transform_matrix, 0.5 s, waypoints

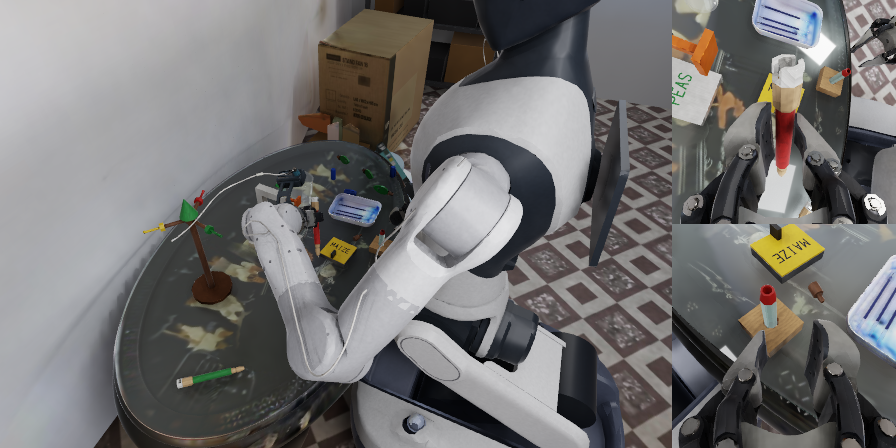R 226 -200 74, 64 65 -41, 72 -69 4, 32. L 379 10 215, 6 -81 -58, -92 -27 29, 15. Camera -47 700 958, 34 -64 -69, -89 -47 0
right matrix: 0.254 0.722 0.644 0.226 0.320 -0.691 0.648 -0.200 0.913 0.041 -0.406 0.074; gripper: 0.032
left matrix: 0.392 -0.918 0.056 0.379 -0.520 -0.272 -0.810 0.010 0.759 0.289 -0.584 0.215; gripper: 0.015

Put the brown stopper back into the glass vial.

right matrix: 0.388 0.784 0.485 0.260 0.631 -0.609 0.481 -0.218 0.672 0.119 -0.731 0.079
left matrix: 0.393 -0.918 0.057 0.379 -0.520 -0.273 -0.810 0.010 0.759 0.289 -0.584 0.215; gripper: 0.000
